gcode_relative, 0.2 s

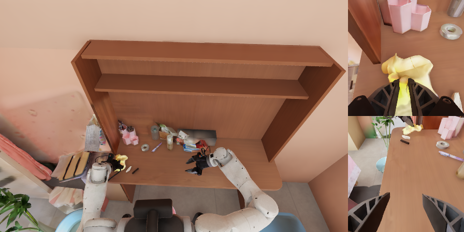R 424 -166 105, 8 78 -62, 100 -10 0, 49. L 506 306 42, 68 -16 -71, -23 -97 -1, 11. Camera -119 -59 1170, 68 -2 -73, -2 -100 1

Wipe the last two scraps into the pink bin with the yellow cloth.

T1 G91 G1 X0.0 Y0.0 Z0.0 A0.0 B0.0 C0.0 S49.9
T2 G91 G1 X-12.3 Y-17.5 Z0.0 A0.1 B0.1 C0.1 S0.0
